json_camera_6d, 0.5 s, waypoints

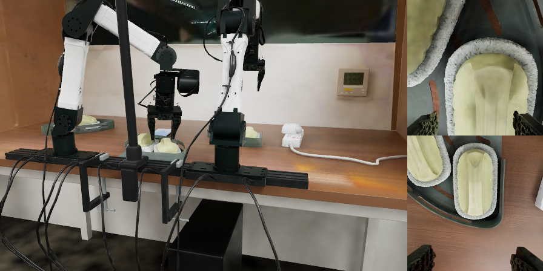R 161 -172 1112, 4 93 38, 98 4 -19, 51. L -127 -1 1002, -8 93 37, 98 0 21, 51. Camera 288, 0 -97 -22
{"right": {"position": [0.161, -0.172, 1.112], "rotation": [0.191, -0.376, 0.907, 0.981, 0.039, -0.190], "gripper": 0.051}, "left": {"position": [-0.127, -0.001, 1.002], "rotation": [-0.198, -0.375, 0.906, 0.977, 0.003, 0.215], "gripper": 0.051}}

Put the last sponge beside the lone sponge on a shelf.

{"right": {"position": [0.161, -0.172, 1.113], "rotation": [0.191, -0.376, 0.907, 0.981, 0.039, -0.190], "gripper": 0.052}, "left": {"position": [-0.110, -0.122, 0.939], "rotation": [-0.212, -0.367, 0.906, 0.977, -0.067, 0.201], "gripper": 0.052}}
